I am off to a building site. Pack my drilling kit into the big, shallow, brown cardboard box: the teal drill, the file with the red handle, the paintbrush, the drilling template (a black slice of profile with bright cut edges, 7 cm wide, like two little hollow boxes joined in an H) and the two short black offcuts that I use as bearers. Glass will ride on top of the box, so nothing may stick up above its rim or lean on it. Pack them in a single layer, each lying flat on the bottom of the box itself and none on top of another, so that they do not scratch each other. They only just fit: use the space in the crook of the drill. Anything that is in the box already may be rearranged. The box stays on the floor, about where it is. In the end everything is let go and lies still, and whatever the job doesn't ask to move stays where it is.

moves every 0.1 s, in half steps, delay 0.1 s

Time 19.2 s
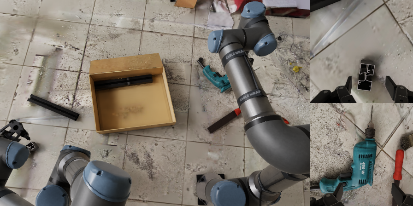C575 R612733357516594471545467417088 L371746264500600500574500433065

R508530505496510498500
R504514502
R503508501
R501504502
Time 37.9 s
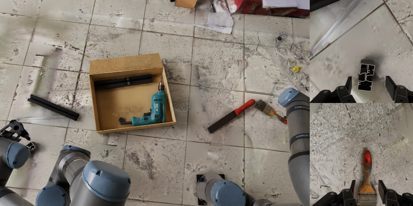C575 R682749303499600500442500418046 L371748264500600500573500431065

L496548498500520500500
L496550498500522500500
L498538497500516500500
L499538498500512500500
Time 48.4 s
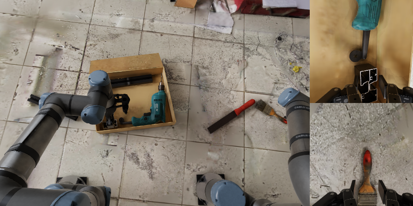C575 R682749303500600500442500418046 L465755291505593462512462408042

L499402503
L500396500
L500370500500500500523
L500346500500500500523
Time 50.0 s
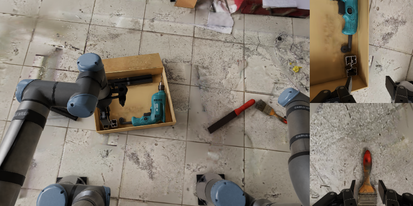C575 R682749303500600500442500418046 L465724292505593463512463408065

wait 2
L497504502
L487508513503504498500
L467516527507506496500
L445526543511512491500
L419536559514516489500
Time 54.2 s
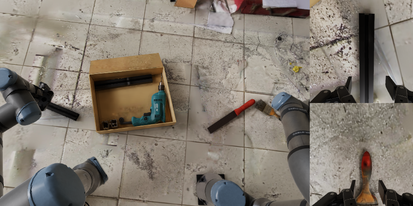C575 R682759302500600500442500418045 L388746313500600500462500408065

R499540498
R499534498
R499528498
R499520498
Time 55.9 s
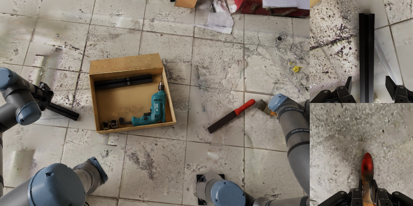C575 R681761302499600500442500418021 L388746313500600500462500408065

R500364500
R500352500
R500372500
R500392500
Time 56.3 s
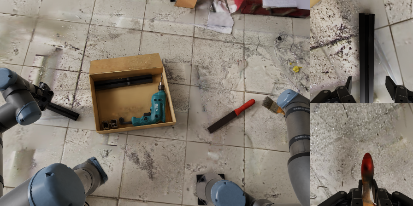C575 R681745302499600500442500418021 L388746313500600500462500408065

R500424500
R500448500
R500466500
R500480500
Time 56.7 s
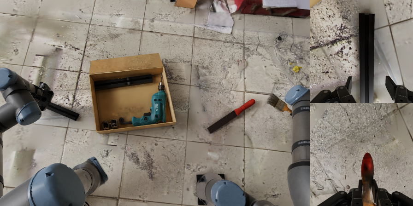C575 R681737302499600500442500418021 L388746313500600500462500408065

R501488502
R501492502
R501494502
R501494502
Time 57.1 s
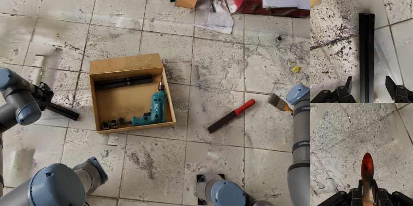C575 R681736302500600500442500418021 L388745313500600500462500408065

R500496500
hold
hold
hold
hold
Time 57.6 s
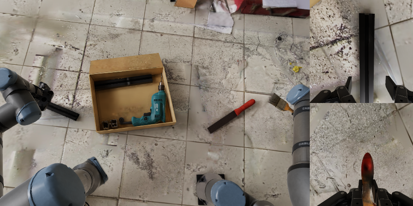C575 R681735302500600500442500418021 L388745313500600500462500408065

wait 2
R493502507
R476502526498496501490
R450502556499492503490
R413502591498486504490
R371504626497482507490
R327504653495476508490
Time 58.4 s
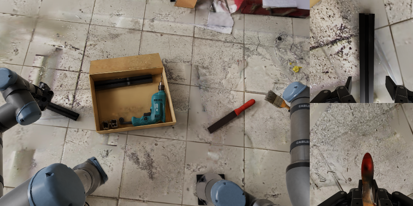C575 R674735309499600500445499416021 L388745313500600500462500408065

R280506673495472510490
R316504636495478508490
R279504638494474509490
R241504636494472509490
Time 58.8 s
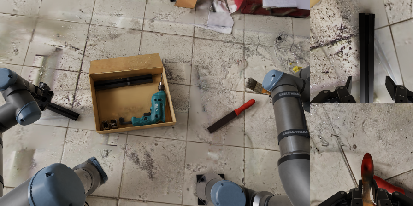C575 R651736328495600498454496411021 L388745313500600500462500408065

R286504606494476506490
R238506604493472507490
R302504572494480506490
R248506568490474506490
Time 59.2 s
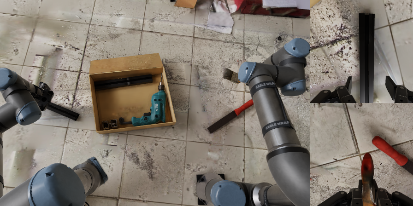C575 R623736342493600494464492407021 L388745313500600500462500408065

R306504546493480504490
R243504540489476505490
R300504526492480502490
R237504516489476502490
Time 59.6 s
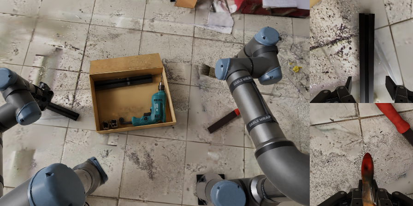C575 R596736348492599490473488404021 L388745313500600500462500408065

R298504507492480502490
R240504488489476502490
R299504485491480501490
R244504462488476500490
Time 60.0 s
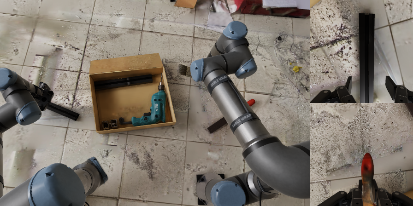C575 R568737348492599486482485403021 L388745313500600500462500408065

R206504434487472498490
R257504440490476499490
R232504411487474498490
R306504429492480498490
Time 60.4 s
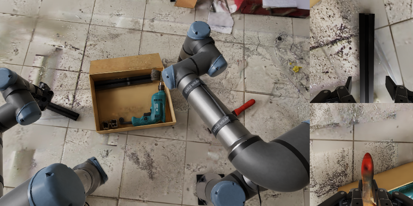C575 R537737342494598481493480402021 L388745313500600500462500408065

R284504405489478497490
R274504380490476495490
R318504398491480496490
R313504382490478495490
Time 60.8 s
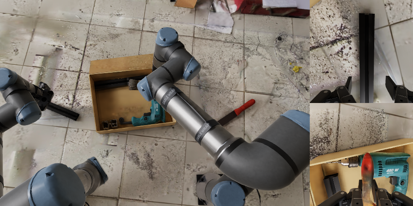C575 R511737330497597476501476403021 L388745313500600500462500408065

R325504375491480494490
R334504372491480494490
R356504380494482494490
R392504404495486496490
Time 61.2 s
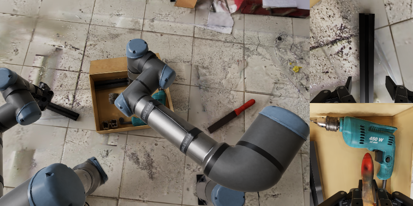C575 R491737316501596473509473404021 L388745313500600500462500408065

R430502435496490498490
R458502462
R479502480
R489502490
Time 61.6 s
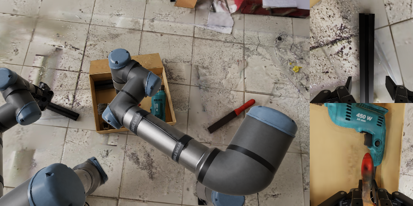C575 R483738308503596472512471405021 L388745313500600500462500408065

R495502496
R496502498
hold
hold
hold
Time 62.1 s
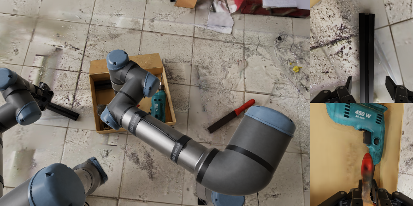C575 R482738308504596471513471405021 L388745313500600500462500408065

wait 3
R498508501
R495518503
R495530503
R497540502
R497546499
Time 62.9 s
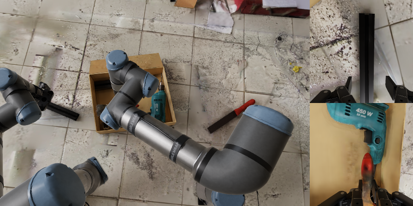C575 R482740308503596471513471405021 L388745313500600500462500408065

R499548498
R499550498
R502550499
R502540499
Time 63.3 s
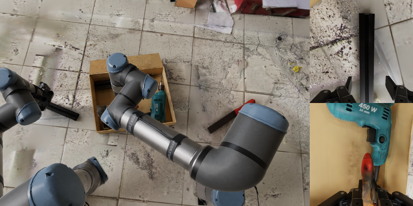C575 R481746308503596471513471405021 L388746313500600500462500408065

R502540499
R502542499
R502546499
R502548499
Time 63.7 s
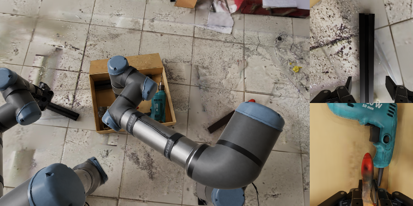C575 R481751308504596471513471405021 L388746313500600500462500408065

R502550499
R502550499
R502540499
R500538500
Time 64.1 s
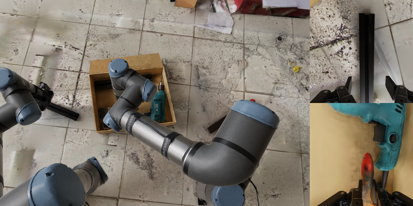C575 R481756308504596471513471405021 L388746313500600500462500408065

R500536500
R500530500
R502526499
R502520499
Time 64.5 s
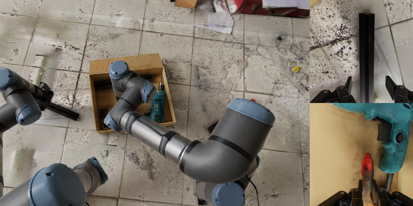C575 R481760308504596471513471405021 L388746313500600500462500408065

R502514499
R502510499
R502506499
R502504499500502500514
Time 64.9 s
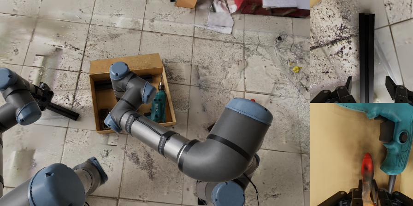C575 R481762308504596471513471405021 L388746313500600500462500408065

R502504499500502500506
R502502499500502500506
R500500500500500500506
R500494500500500500506
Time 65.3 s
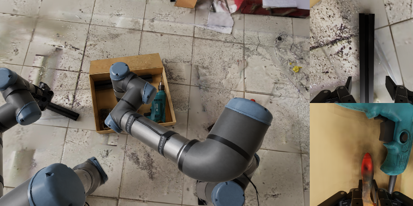C575 R481762308503596471512471405032 L388746313500600500462500408065

R500490500500500500495
R500470500
R498450501
R497422502
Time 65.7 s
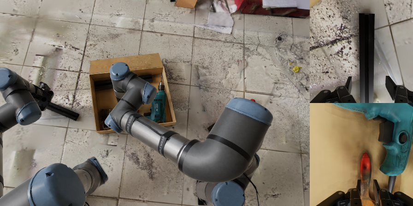C575 R482761308504596471512471405026 L388746313500600500462500408065

R498402501
R498388501
R498378501
R498384501500500500534
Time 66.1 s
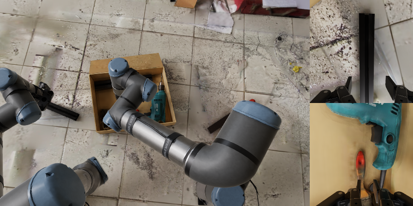C575 R482750308504596471512471405026 L388746313500600500462500408065

R498390501500500500534
R498414501500500500534
R498438501501500502534
R498460501501500502526
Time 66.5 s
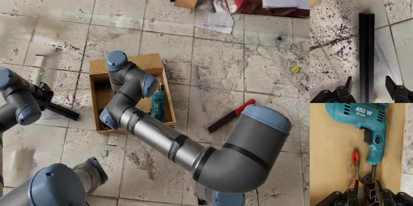C575 R482738308504596471512471405048 L388746313500600500462500408065

R498474501501500502512
R499484503
R499488503
R501492502
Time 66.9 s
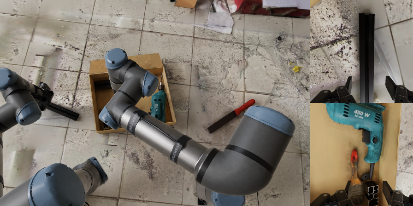C575 R482736308504596471512471405060 L388746313500600500462500408065

R500492500
R500494500
R500496500
hold
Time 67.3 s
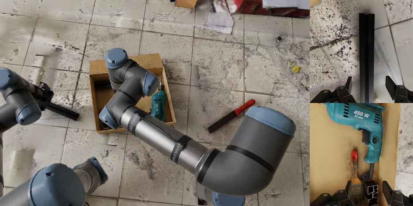C575 R482735308503596471512471405060 L388746313500600500462500408065

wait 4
R506502506
R525502518501496502500
R554502535503494505500
R593504553506492506500
